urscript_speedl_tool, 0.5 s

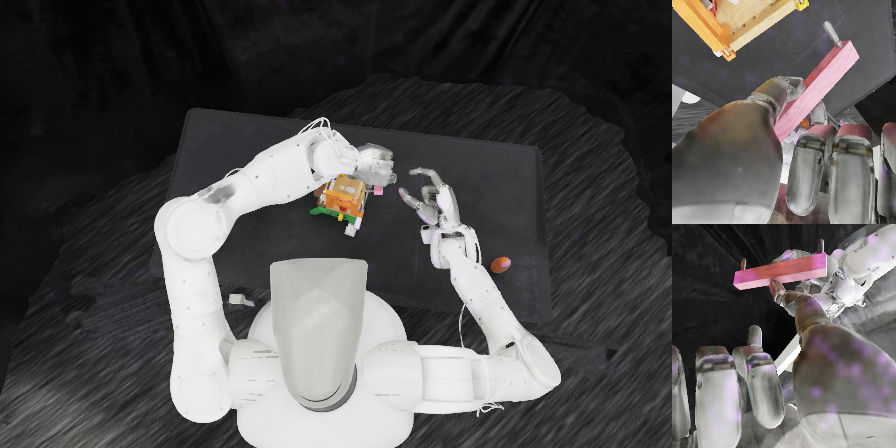R 176 987 415, -87 -3 49, -48 19 -85, 40, tips -48 -71 200, -46 -120 200, -24 -78 98, -3 -82 92, 18 -87 80. L 104 978 436, 24 89 40, 97 -23 -7, 17, tips -42 80 194, -43 106 195, -25 75 101, -5 78 96, 15 80 86. Camera 1288, -1 96 30, 100 1 0

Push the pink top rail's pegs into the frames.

speedl(in_tool([0.000, 0.000, 0.000, 0.00, 0.00, 0.00]), a=5) # right
rq_move(141) # right
set_thumb([0.000, 0.000, 0.000]) # right
set_index([0.000, 0.000, 0.000]) # right
set_middle([0.000, 0.000, 0.000]) # right
set_ring([0.000, 0.000, 0.000]) # right
set_little([0.000, 0.000, 0.000]) # right
speedl(in_tool([-0.023, -0.019, 0.049, 0.06, 0.20, 0.26]), a=5) # left
rq_move(255) # left
set_thumb([0.000, 0.000, 0.000]) # left
set_index([0.000, 0.000, 0.000]) # left
set_middle([0.000, 0.000, 0.000]) # left
set_ring([0.000, 0.000, 0.000]) # left
set_little([0.000, 0.000, 0.000]) # left
